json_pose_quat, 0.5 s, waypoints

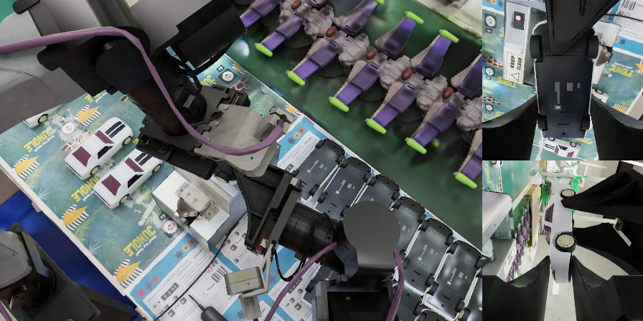R 308 148 228, -26 97 -2, -11 -1 99, 22. L 294 207 243, 20 -31 -93, -96 -25 -12, 52. Camera 150 -3 758, 29 27 -92, 68 -74 0
{"right": {"position": [0.308, 0.148, 0.228], "rotation": [0.053, 0.134, -0.703, -0.697], "gripper": 0.022}, "left": {"position": [0.294, 0.207, 0.243], "rotation": [0.062, 0.772, -0.607, 0.178], "gripper": 0.052}}

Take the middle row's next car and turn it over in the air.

{"right": {"position": [0.309, 0.149, 0.229], "rotation": [0.049, 0.136, -0.700, -0.699], "gripper": 0.004}, "left": {"position": [0.292, 0.210, 0.246], "rotation": [0.066, 0.770, -0.607, 0.187], "gripper": 0.087}}
